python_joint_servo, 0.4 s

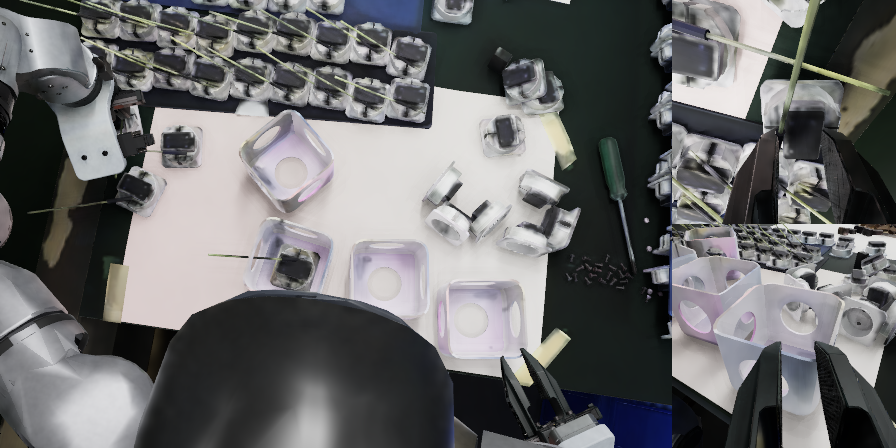R joints 34 -68 52 11 13 -82 -25, 83 -185 81, 85 49 -17, 50 -87 0, 17. L joints -78 66 -80 45 40 -66 -41, 294 280 49, 7 6 -100, -37 93 3, 21. Camera 86 -4 703, 18 2 -98, 13 -99 0
right.servo_j([0.588, -1.183, 0.902, 0.186, 0.234, -1.425, -0.432])
right.gripper.move(0.017)
left.servo_j([-1.369, 1.152, -1.390, 0.787, 0.698, -1.147, -0.718])
left.gripper.move(0.021)

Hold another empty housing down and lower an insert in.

right.servo_j([0.633, -1.171, 0.843, 0.164, 0.289, -1.386, -0.351])
right.gripper.move(0.016)
left.servo_j([-1.476, 1.173, -1.395, 0.571, 0.289, -1.040, -1.136])
left.gripper.move(0.000)
